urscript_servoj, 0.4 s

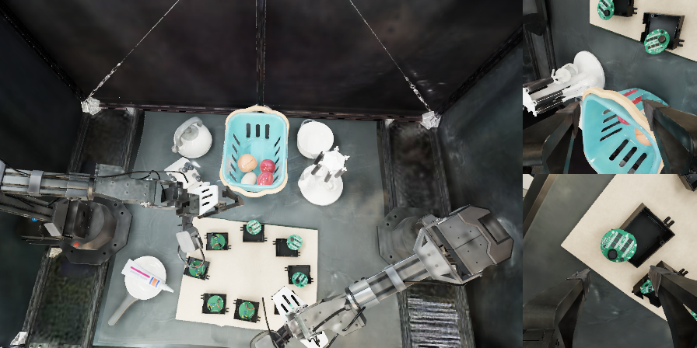R joints 31 15 10 0 65 -11, -204 -122 84, -1 -1 -100, 75 66 -2, 54. L joints 4 -14 37 5 24 86, 42 55 199, 7 -70 -71, -7 71 -71, 57. Camera -149 -20 959, 34 1 -94, 4 -100 1
servoj([0.5331, 0.2633, 0.1823, -0.0042, 1.1353, -0.1835]) # right
rq_move(35) # right
servoj([0.0707, -0.2523, 0.6413, 0.0879, 0.4181, 1.4929]) # left
rq_move(22) # left

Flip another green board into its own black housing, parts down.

servoj([0.5312, 0.3098, 0.2234, -0.0043, 1.0483, -0.1842]) # right
rq_move(34) # right
servoj([0.0701, -0.2483, 0.6399, 0.0872, 0.4195, 1.4913]) # left
rq_move(21) # left
